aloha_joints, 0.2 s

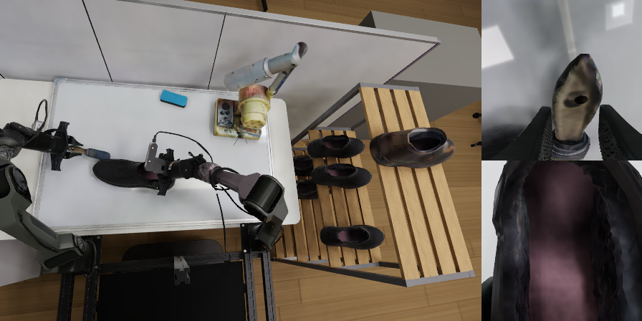R joints 52 109 -62 38 20 -62, 243 67 96, 13 53 -84, 98 -19 3, 75. L joints 21 112 -62 -35 50 -34, 348 335 61, 14 -43 -89, 96 -15 22, 26. Camera 2 7 1057, 27 -25 -93, -9 -97 24
[0.372, 1.959, -1.081, -0.605, 0.872, -0.592, 0.26, 0.899, 1.901, -1.082, 0.664, 0.348, -1.082, 0.75]

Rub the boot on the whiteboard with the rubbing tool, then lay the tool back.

[0.280, 2.013, -1.178, -0.550, 0.937, -0.580, 0.00, 0.901, 1.904, -1.083, 0.643, 0.371, -1.075, 0.35]
